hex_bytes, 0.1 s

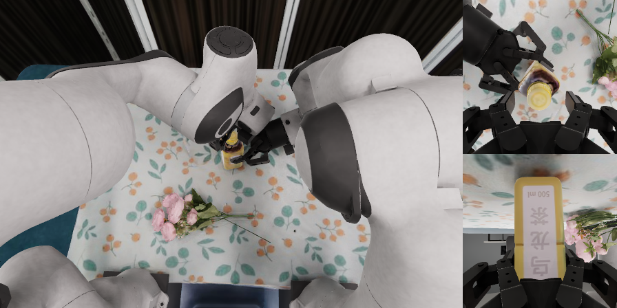R 1 762 306, -91 34 -23, 24 0 -97, 52. L -5 663 305, -1 100 0, -61 0 -79, 66. Camera 859, 0 93 36, 100 1 0

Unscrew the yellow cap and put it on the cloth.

800800800800800800DAA8008008008008008003A4
